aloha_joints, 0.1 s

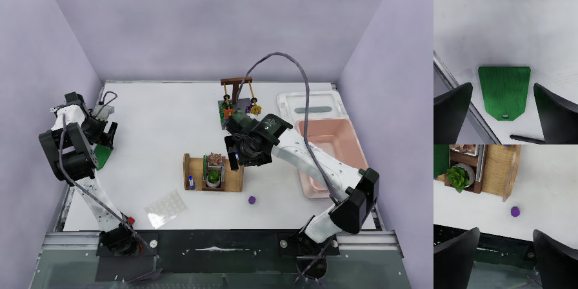R joints 48 88 88 -73 12 35, 209 -91 194, 34 7 -94, 20 -98 0, 71. L joints 24 120 91 -49 10 40, 385 472 33, 26 -7 -96, -28 -96 -1, 84. Camera -174 6 948, 52 0 -86, 0 -100 0
[0.412, 2.093, 1.583, -0.848, 0.176, 0.690, 0.92, 0.844, 1.544, 1.528, -1.274, 0.206, 0.612, 0.78]

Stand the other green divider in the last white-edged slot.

[0.412, 2.110, 1.541, -0.804, 0.179, 0.689, 0.93, 0.844, 1.544, 1.528, -1.274, 0.206, 0.612, 0.78]
